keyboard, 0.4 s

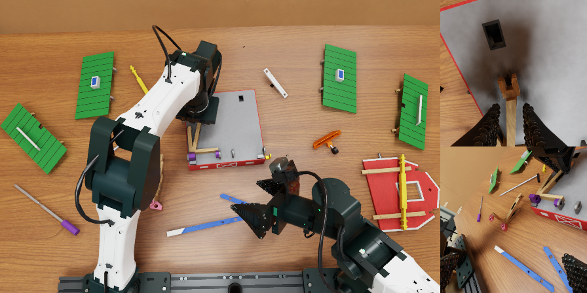R 60 620 120, -83 42 37, 56 57 60, 98. L -59 726 343, 0 100 1, 99 0 -16, 22. Camera 789, 0 94 35, 100 0 0

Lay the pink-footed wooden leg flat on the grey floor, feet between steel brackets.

L> a9 r32 s2
